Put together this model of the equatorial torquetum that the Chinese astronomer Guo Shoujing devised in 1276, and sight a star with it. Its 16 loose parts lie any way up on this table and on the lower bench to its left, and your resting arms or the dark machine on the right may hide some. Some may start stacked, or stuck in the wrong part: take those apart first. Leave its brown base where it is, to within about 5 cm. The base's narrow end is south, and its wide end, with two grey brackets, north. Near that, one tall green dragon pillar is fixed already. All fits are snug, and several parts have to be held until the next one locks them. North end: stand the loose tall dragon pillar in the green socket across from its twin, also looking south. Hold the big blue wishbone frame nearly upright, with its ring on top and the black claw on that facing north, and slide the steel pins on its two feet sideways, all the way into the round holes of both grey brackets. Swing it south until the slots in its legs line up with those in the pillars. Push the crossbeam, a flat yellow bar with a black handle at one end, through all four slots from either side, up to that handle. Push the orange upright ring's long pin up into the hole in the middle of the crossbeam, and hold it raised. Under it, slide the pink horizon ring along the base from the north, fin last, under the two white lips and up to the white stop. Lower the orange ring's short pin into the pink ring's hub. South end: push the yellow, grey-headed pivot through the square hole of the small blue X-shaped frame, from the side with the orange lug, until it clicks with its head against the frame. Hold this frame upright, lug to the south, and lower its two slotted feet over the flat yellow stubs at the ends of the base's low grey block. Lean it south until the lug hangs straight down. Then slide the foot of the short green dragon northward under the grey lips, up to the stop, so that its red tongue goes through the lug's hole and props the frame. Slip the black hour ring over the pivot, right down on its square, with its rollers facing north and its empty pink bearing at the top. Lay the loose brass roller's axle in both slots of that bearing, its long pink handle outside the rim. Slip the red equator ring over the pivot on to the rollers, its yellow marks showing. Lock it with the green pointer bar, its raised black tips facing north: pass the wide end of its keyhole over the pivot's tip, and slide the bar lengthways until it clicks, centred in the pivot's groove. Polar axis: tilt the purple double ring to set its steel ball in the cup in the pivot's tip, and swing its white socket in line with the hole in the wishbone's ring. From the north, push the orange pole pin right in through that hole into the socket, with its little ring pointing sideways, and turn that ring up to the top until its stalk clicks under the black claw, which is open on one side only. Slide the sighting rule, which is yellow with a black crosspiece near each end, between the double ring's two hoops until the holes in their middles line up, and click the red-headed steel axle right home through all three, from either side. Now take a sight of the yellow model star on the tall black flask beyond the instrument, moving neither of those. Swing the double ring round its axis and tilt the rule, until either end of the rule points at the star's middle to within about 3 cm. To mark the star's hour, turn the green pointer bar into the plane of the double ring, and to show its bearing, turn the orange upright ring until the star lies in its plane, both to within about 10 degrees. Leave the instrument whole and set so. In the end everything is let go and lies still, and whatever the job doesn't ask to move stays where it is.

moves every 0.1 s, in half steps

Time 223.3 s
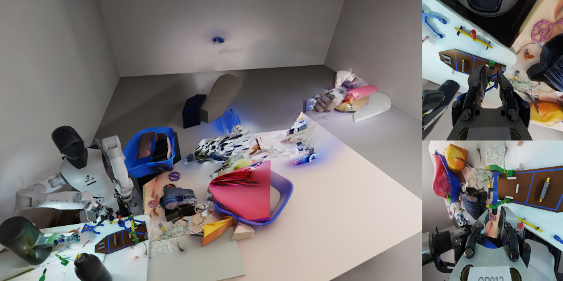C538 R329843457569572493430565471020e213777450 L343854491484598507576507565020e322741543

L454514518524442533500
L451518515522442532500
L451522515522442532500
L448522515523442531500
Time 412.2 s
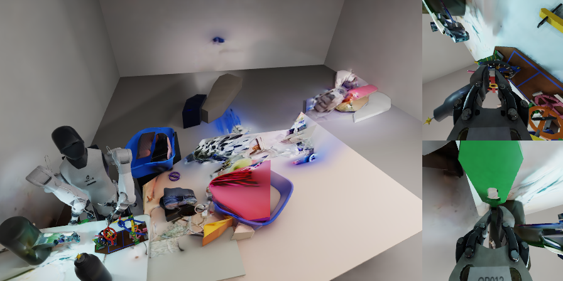C538 R239879463453585478534495406009e229756476 L311868458439567457550574544011e341761532

R489610491510498511491e569590437
R492582490505500508491e541574448
R493562496504502505491
R497532498
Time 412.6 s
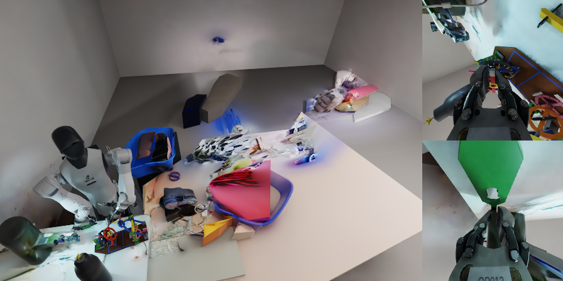C538 R238894462449584481535500406009e238769468 L311868458439567457550574544011e341761532

R499512497
hold
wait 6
R500508500
R498514499
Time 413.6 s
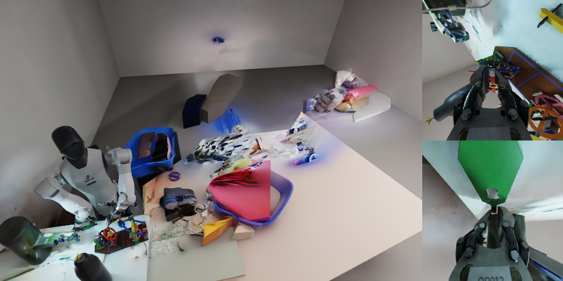C538 R238895461449584481535500406009e239771467 L311868458439567457550574544011e341761532

R498518499502498501491
R498520499
R498514499e497520482
R498508499e493516481
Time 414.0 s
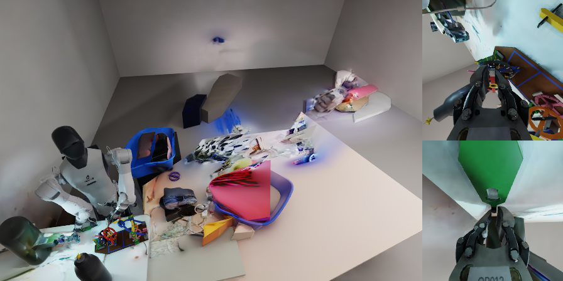C538 R237899461448584481536501407009e240773465 L311868458439567457550574544011e341761532

R501506503
R502506504
R502504501500500500514
R502502501500500500513
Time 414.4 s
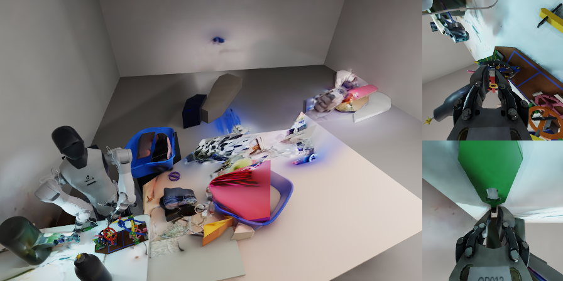C538 R237900461448584481536501407010e240775464 L311868458439567457550574544011e341761532

R500500500500500500511
hold
hold
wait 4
R508488502
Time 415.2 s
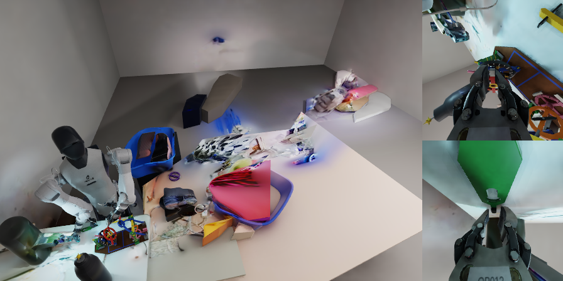C538 R238899461448584481536501407021e239774464 L311868458439567457550574544011e341761532

R513478506
R519470507
R521470508
R521470508
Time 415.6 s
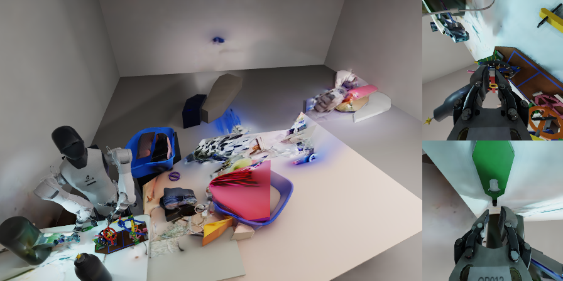C538 R241894462448583482536501407021e238771465 L311868458439567457550574544011e341761532

R519472507e488488500
R512482503e490494496
R509494501
R503498499
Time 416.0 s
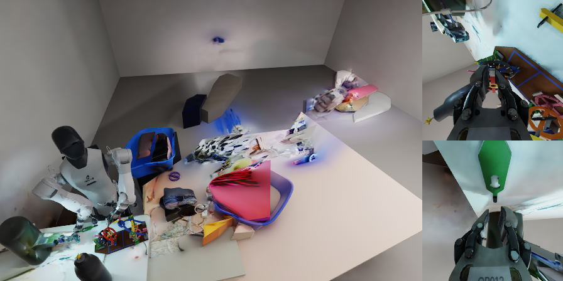C538 R242891463448584481536501407021e237770466 L311868458439567457550574544011e341761532

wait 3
L497506498499498502490
L495510497501498503490
L494510499
L495506497
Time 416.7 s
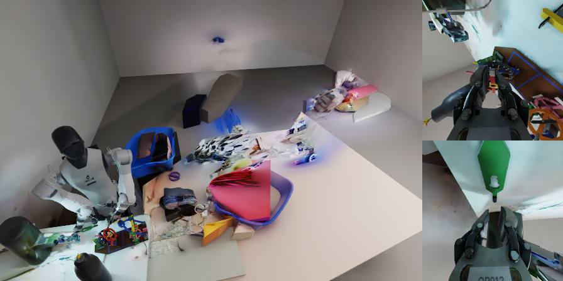C538 R243891463448584481536501407021e237770466 L311870457439566457549575545011e342762531

L492506498
L492506498
L494506499
L495504497
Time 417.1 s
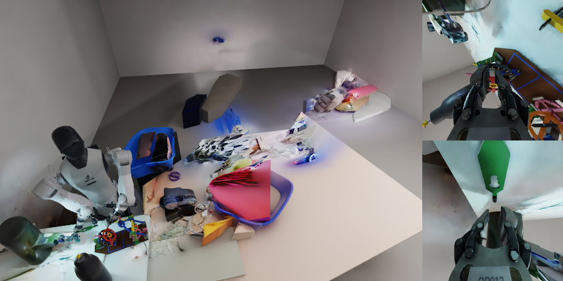C538 R243891463448584481536501407021e237770466 L309871457439566457549575545011e341763530

L495504497
L497502498
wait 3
L497502498
L495504497
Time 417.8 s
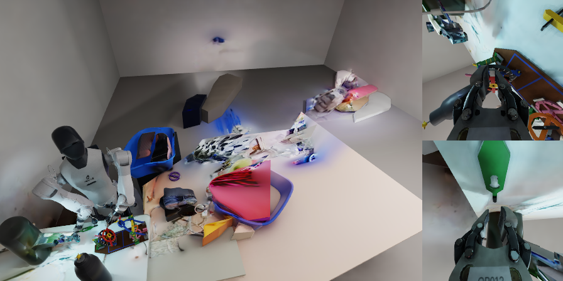C538 R243891463448584481536501407021e237770466 L309872456439566457549575545011e341764530

L492506498
L495506497
L494506499
L495504497
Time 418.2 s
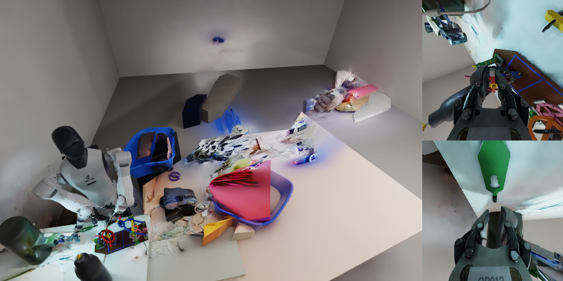C538 R243891463448584481536501407021e237770466 L307873456439566457549575545011e340765529

L492506498
L492506498
L492506498
L495506497
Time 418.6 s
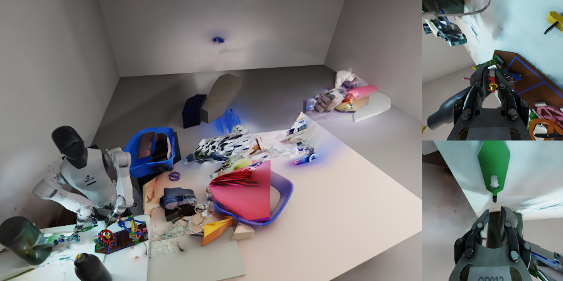C538 R243891463448584481536501407021e237770466 L306874455439566457549575545011e340765528

L497504498
hold
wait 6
R492476505 L500500500502500501514
R487452511 L500500500502500501513
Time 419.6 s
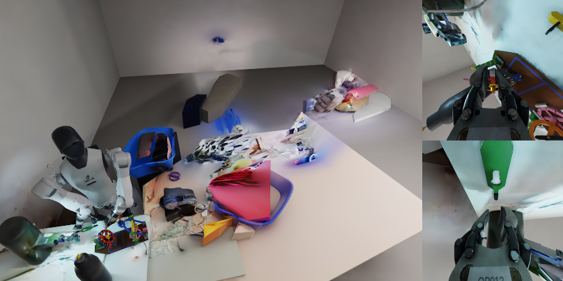C538 R242890463448584482535501407021e236769466 L306874455439566457549575545012e340766527

R477418511497500498500 L499500502500500500511
R470398510496498495500
R473384498493496493500 L513488510
R478378489489496491500 L525476517
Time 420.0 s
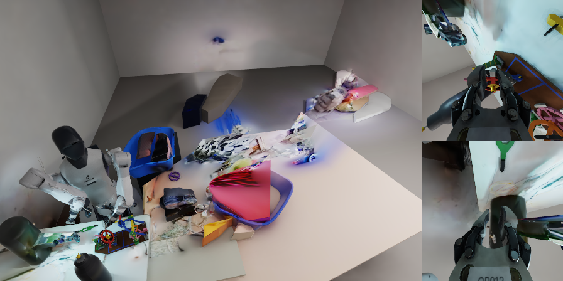C538 R236868465450584478536498407021e218754473 L306873456438566457549575545023e340765528

R475380473495498497500 L537464520
R466384460502502501500 L538462523
R460398438503504502500e410470551 L531468519
R460408424503504499500e430478553 L524476515
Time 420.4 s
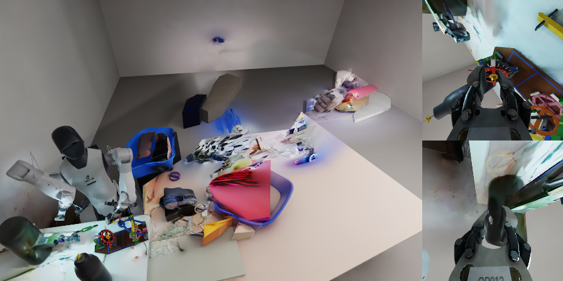C538 R228846456449584480538500407021e198746482 L312867460438566457549575545023e342761534

R460426417 L515488509
R466442418498504499500 L510494504
R475462438e495494520 L503498502
R484474453e515488530 L503498502
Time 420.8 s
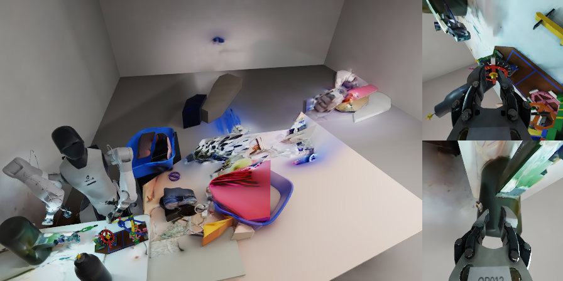C538 R223836444449584481537501407021e191745486 L313866460438566457549575545023e342760535

R484478462 L503498502
R486482466 L503498502
R488484467e518492516 L503498502
R488484467502502501500e527490521
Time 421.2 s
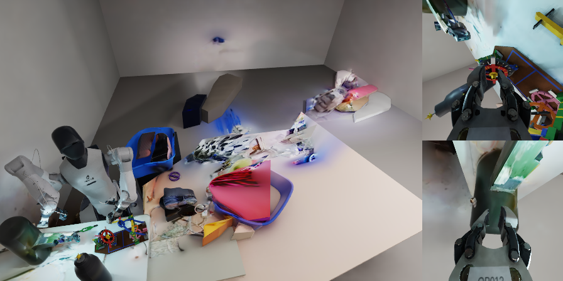C538 R220833437449584481537501407021e193743489 L313866460438566457549575545023e342760535

R486480466
R488484467
R488488469
R489488472e511498505
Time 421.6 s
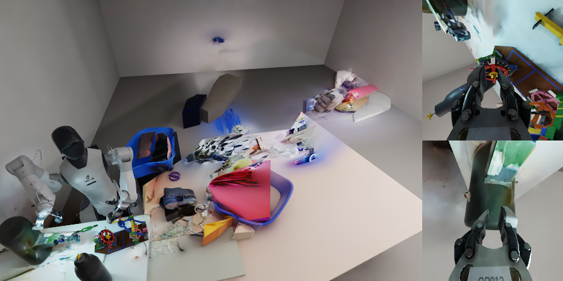C538 R218829430448583481536501407021e194743490 L313866460438566457549575545023e343760535

R493494484e515496509
R495496492
hold
hold
hold
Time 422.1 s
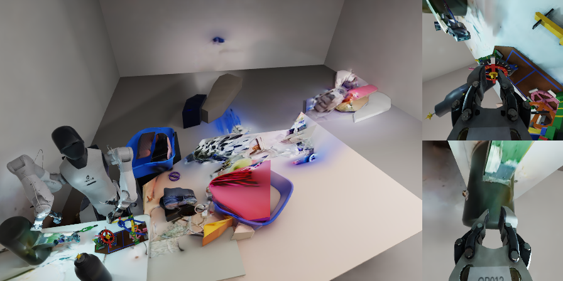C538 R217829429448583481536501407021e196743490 L313866460439566457549575545023e343760535

L499494509496514500511
L497488517491528499511
L505482522482542498507
L507482530478552498500
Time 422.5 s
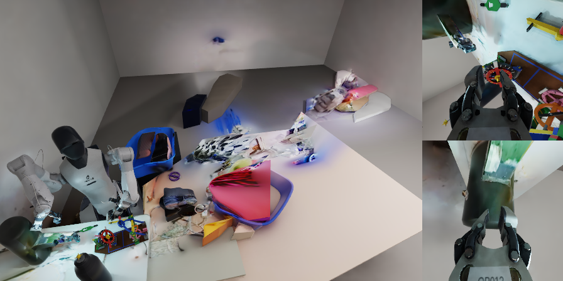C538 R217829429448583481536501407021e196743490 L312863464431564466557577529033e343760535

L508484533474558496500
L504486533475560494500
L496492530476562493500e522524502
L488496528479564492500e522526499
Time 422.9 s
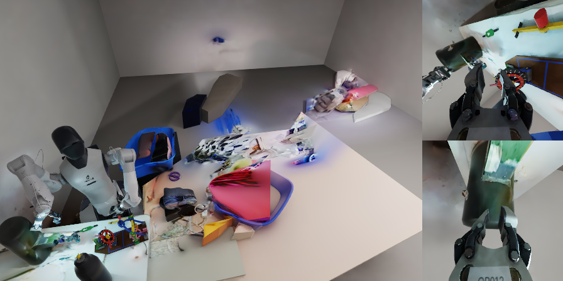C538 R217829429448583481536501407021e196743490 L311860472424564492564575484033e346764534

L470502519482562491500
L458514514483564485500
L436534508481562477500e473512464
L423546500476556471500e476510471
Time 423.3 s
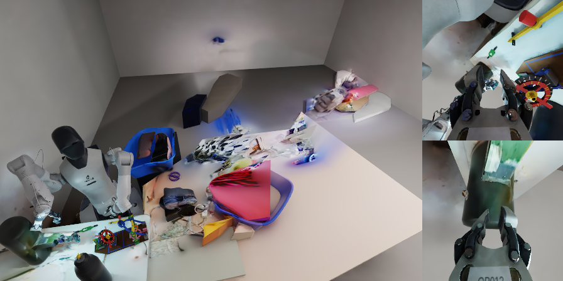C538 R217829429448583481536501407021e196743490 L304864476434574513560563451033e343766530

L401554493469548470500
L394560494467546466500
L394566494468542460500
L394568489466538456500e404496453
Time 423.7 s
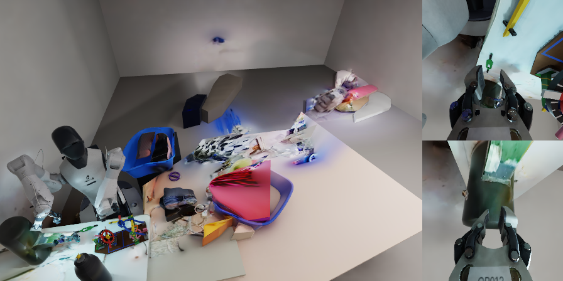C538 R217829429448583481536501407021e196743490 L285877474461592511554532422033e331765522

L404562495471536459500e404504458
L412552502475532464500
L443536505482522472500
L462522512489516479500e464512485
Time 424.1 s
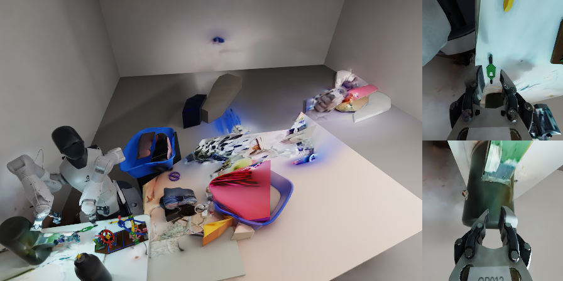C538 R217829429448583481536501407021e196743490 L269888473491600497540501408033e312766515

L484508507495508490500e495512492
L481504507
L493502503
L495502501
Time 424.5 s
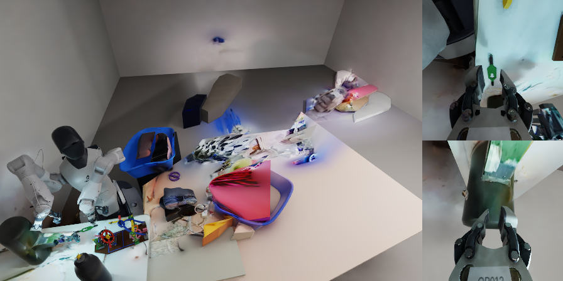C538 R217829429448583481536501407021e196743490 L268889474493600496538499407033e312767514

L495502501
L495502501
L495500501
L496500502
hold
L495518501
L493534503
L495546504
L496550502e514550478
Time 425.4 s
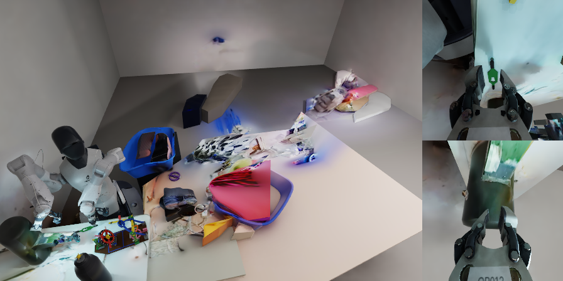C538 R217829429448583481536501407021e196743490 L266894474493600496538499407033e311770512

L496542502e519550481
L492534505
L496520500
L498512499
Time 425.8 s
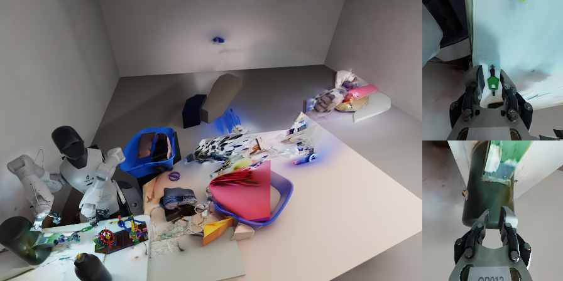C538 R217829429448583481536501407021e196743490 L266901474493600496538499407033e313778510

L500504500501500498466
L499502502501500498466e508510498
L500502500500500500478e510508499
L497500501501500503491
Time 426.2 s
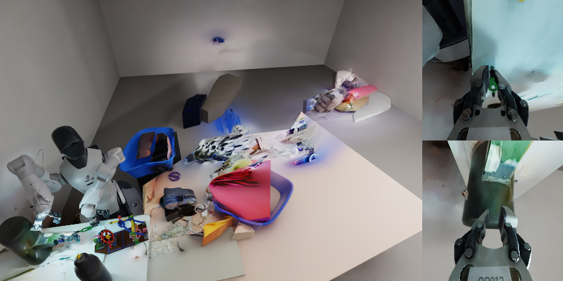C538 R217829429448583481535501407021e196743490 L266902474494600496538499407009e314779509

L497500501500500500491
L500500500500500500491
hold
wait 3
L500490500
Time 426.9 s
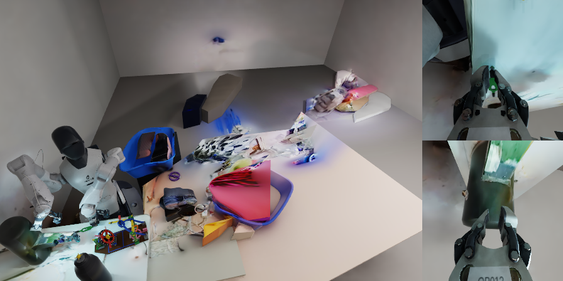C538 R217829429448583481535501407021e196743490 L266902474493600496537499407009e314779509

L500480500
L500464500
L500454500
L499458497
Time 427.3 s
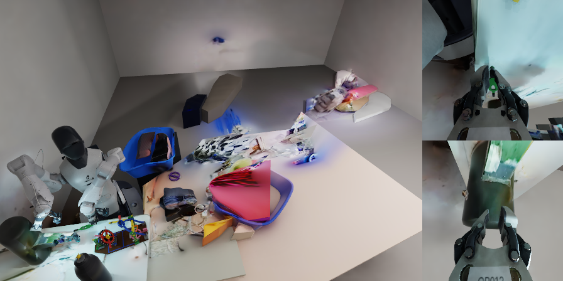C538 R217829429448583481535501407021e196743490 L266896475493600497538500407009e315775511

L499466497
L500482500
L500492500e509500501
Le507504500
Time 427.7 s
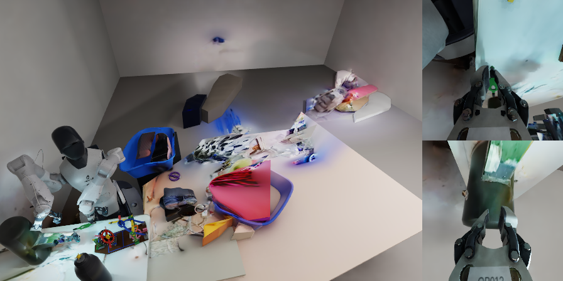C538 R217829429448583481535501407021e196743490 L266892474493600496537499407009e316772513

hold
hold
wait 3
L513484517504492509491
L529468534506484518491
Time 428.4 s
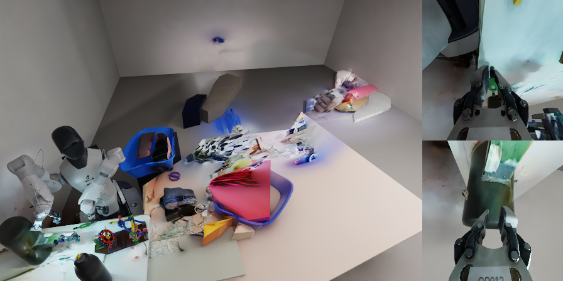C538 R217829429448583481535501407021e196743490 L266891476491600497539501408009e319772513

L546454544512472531491
L551450550516462543491
L555450545520454545491
L551454543522450544491e602496586
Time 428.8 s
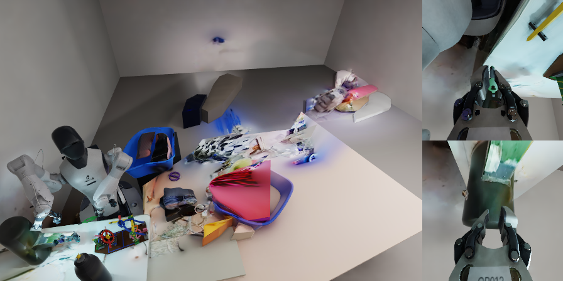C538 R217829429448583481535501407021e196743490 L277879485461592502560528425009e343768529

L547458538522448541491e588502586
L550460533523446540491
L546460528524444538491
L548462525524442533491
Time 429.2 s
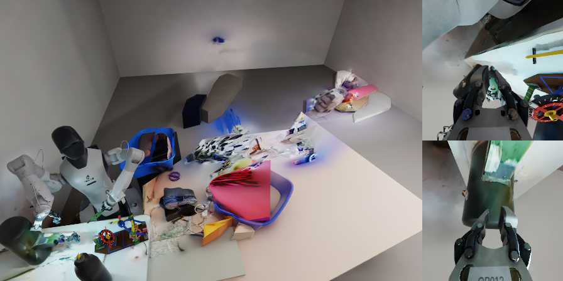C538 R217829429448583481535501407021e196743490 L288871491436577496571557458009e359770546

L545464523524442529491
L545464518525442527491
L545468511528440524491
L544470506527438521491
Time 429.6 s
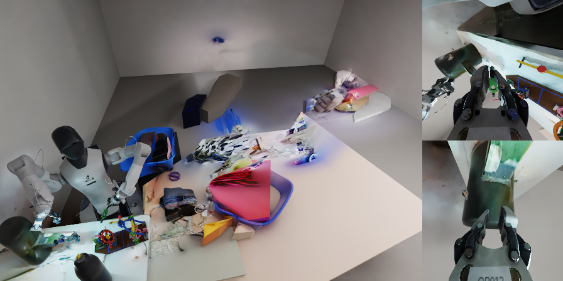C538 R217829429448583481535501407021e196743490 L298865494428566480567574502009e366772564

L539472498527438517491
L537474492528440515491
L536478480527440514491
L536482473526438511491
